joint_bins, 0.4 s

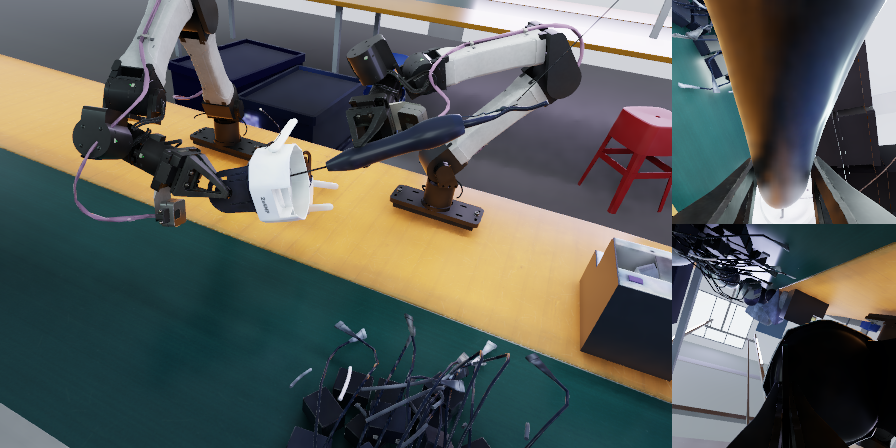R joints 17 120 88 -29 -71 98, 387 8 183, -13 95 -28, -90 -23 -38, 3. L joints -58 45 30 -18 -64 -102, 239 183 238, 96 17 -24, 28 -28 92, 34. Camera 881 421 580, -75 -32 -58, -44 90 7

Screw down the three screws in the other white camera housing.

128 128 128 128 128 128 0 128 128 129 126 128 129 0
